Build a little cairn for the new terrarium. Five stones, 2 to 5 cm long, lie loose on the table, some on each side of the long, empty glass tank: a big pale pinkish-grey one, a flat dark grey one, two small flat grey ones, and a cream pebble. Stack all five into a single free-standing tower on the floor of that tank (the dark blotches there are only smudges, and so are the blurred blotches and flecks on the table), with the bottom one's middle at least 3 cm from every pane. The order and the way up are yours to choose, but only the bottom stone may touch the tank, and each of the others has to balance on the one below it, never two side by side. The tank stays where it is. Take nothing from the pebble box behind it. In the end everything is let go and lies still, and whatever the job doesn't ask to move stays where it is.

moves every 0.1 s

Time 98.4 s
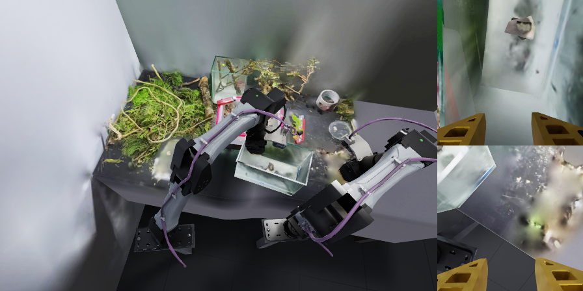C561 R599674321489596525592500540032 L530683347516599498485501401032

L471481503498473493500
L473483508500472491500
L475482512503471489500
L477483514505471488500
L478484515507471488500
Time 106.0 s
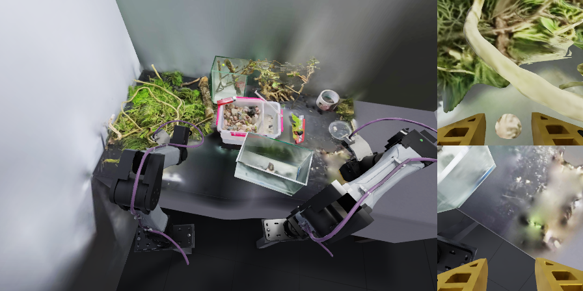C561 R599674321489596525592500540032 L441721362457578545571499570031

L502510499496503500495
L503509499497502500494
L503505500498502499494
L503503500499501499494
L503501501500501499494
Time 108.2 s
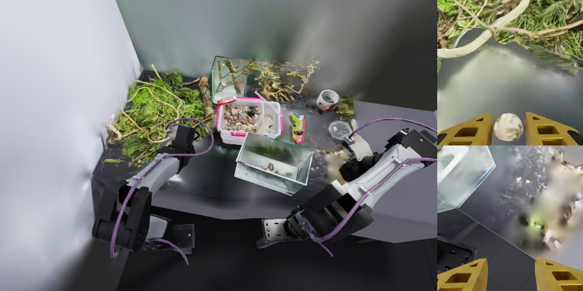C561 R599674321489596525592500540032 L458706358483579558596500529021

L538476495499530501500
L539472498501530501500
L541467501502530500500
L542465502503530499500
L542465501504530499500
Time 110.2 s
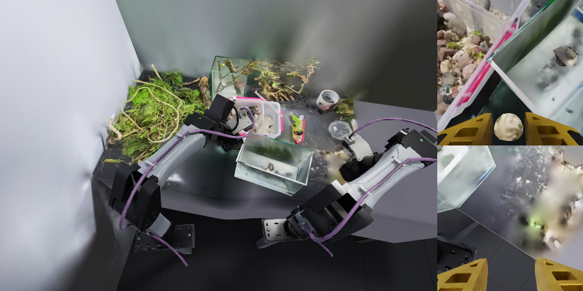C561 R599674321489596525592500540032 L516680354554580526542501409021

L542492478500532498500
L541496477500531498500
L539501477500531497500
L538504477500531497500
L536507479500532497500
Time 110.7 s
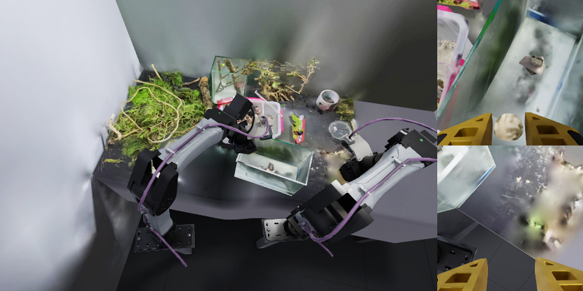C561 R599674321489596525592500540032 L531684348559581505508500400021

L534510480500532497500
L534515479499531496500
L533518478499531496500
L526511480499524496500
L522510483499517496500
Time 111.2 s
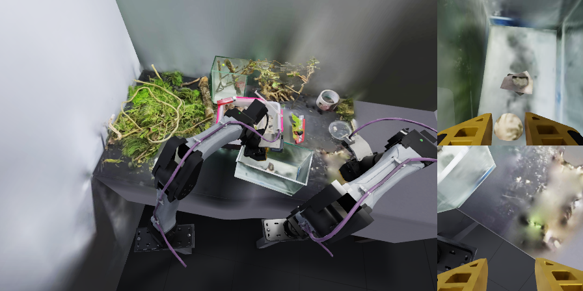C561 R599674321489596525592500540032 L542695344557581486475501403021

L518508485499512496500
L518508488499509496500
L518510489499507496500
L517506493499506496500
L515504494499505495500
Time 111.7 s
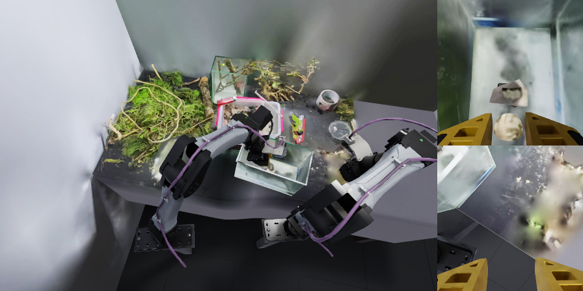C561 R599674321489596525592500540032 L545701341555581481468499405021

L513504494499504495500
L513502494500503495500
L512502493499503495500
L510506492498503496500
L509507492498502497500
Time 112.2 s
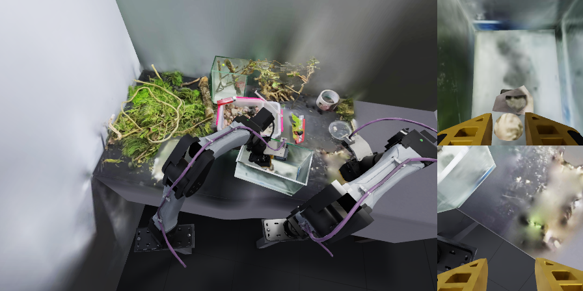C561 R599674321489596525592500540032 L547703341556580482467501406021

L508507491497502497500
L508504491497502498500
L507501492497502498500
L506499493497502498500
L506498493498501497500
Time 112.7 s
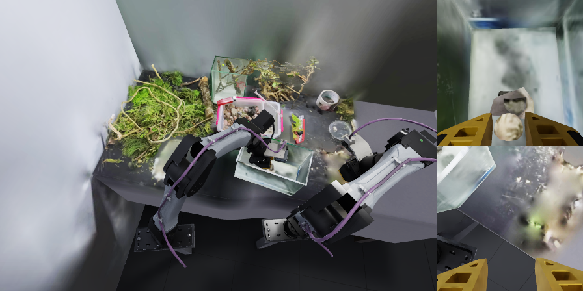C561 R599674321489596525592500540032 L548706340556581481466501406021

L506497493498501497500
L506497493498501497500
L505497493497501498500
L503497495498501498500
L501498497
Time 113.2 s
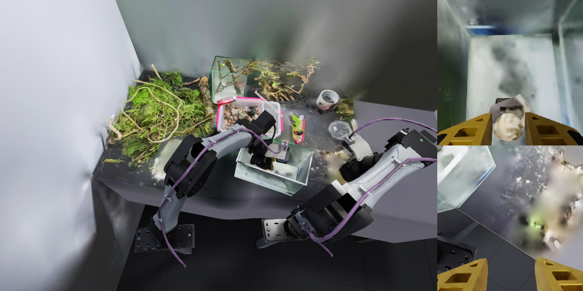C561 R599674321489596525592500540032 L549705339558579479465501406021

hold
hold
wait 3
L501501500
L502502499
L503504499
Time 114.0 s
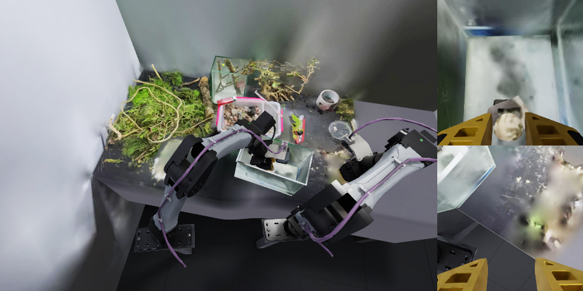C561 R599674321489596525592500540032 L549705338558579478465500406021

L504504498
L504504499
L502505499
L501505500
L500506500
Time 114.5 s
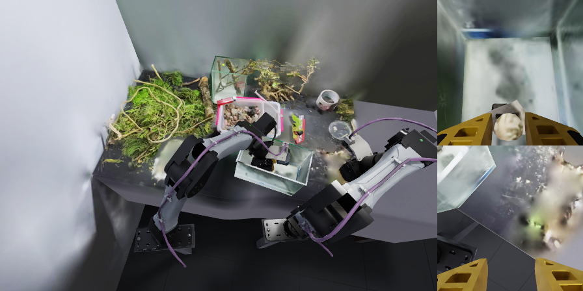C561 R599674321489596525592500540032 L550706338558578478465500406021

L501504501
L501504501
L501504500
L500504500
L500504501
L500504501
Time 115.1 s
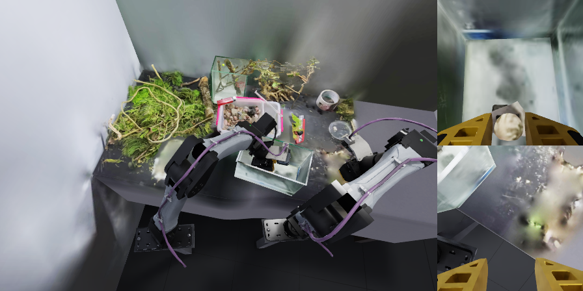C561 R599674321489596525592500540032 L550706338559578479465501406021

L500504501
L500502501
hold
hold
hold
L500499501500500500514
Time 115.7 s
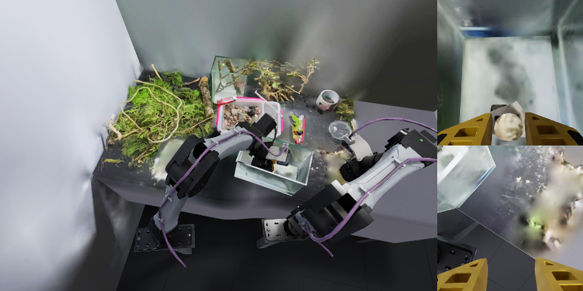C561 R599674321489596525592500540032 L550707338558578478465500406024

L500499501500500500512
L500499501500500500507
hold
hold
hold
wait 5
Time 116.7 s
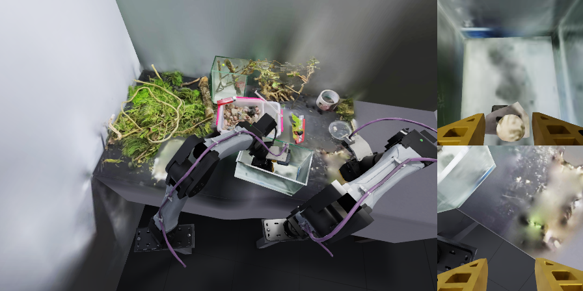C561 R599674321489596525592500540032 L551707338558578478465500406033

hold
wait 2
L498492499500500501509
L497483499500500501509
L492468501500500500505
L485457501
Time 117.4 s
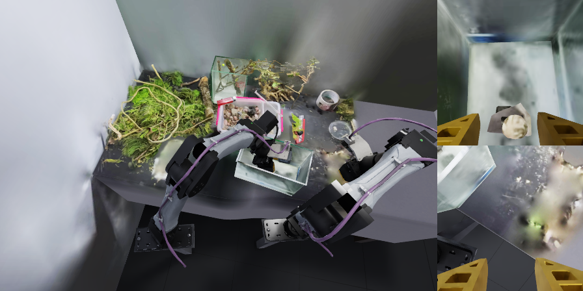C561 R599674321489596525592500540032 L551704338558578478465500406041

L470446505
L457435509
L447432511
L444434508
L451447499499503499500
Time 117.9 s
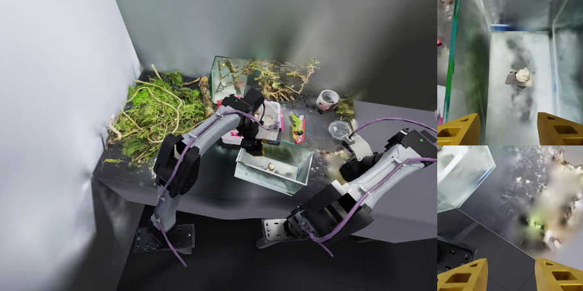C561 R599674321489596525592500540032 L537685348558579482468502405041

L457457495499504499500
L472470489498504499500
L483477486498504498500
L492481486499504497500
L495482488500503497500
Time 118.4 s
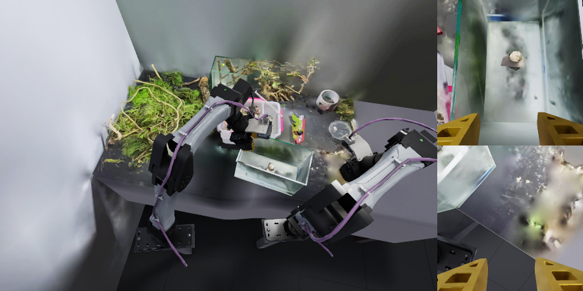C561 R599674321489596525592500540032 L529680349556580479467499406041

L496481490501502496500
L496481491501502496500
L497483492501501497500
L497489495
L498496498
